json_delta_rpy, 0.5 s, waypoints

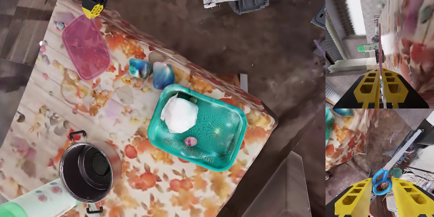R -85 32 11, -8 32 -94, 78 61 14, 39. L -332 493 -127, -100 -7 -7, 7 -1 -100, 2. Camera -211 -134 696, -28 27 -92, 47 -80 -38

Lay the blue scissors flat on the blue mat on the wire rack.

{"right": {"position": {"x": 149.4, "y": -13.0, "z": 38.9}, "rotation": {"roll": 3.8, "pitch": 7.2, "yaw": -42.6}, "grip": 0.34}, "left": {"position": {"x": 0.0, "y": 0.0, "z": 0.1}, "grip": 0.00}}
